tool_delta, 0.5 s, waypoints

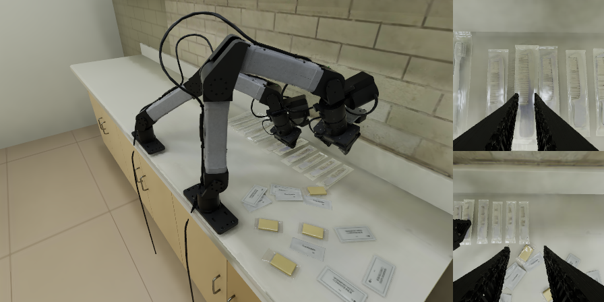R 329 405 626, 40 87 30, 60 0 -80, 55. L 250 529 835, 41 87 28, 58 -1 -81, 27. Camera 562, 0 56 83, 100 0 0

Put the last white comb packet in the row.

R500501502500500500501 L494489515502500498494
